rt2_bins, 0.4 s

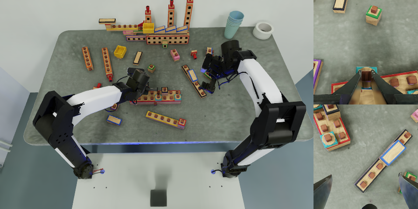R 368 -213 152, 30 39 -87, 91 -40 14, 86. L 377 72 92, 68 -8 -73, -13 -99 -1, 12. Camera -125 -9 823, 48 1 -88, -1 -100 -1

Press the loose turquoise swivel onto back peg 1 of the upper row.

0 128 128 128 128 128 128 5 105 147 129 127 128 143 255
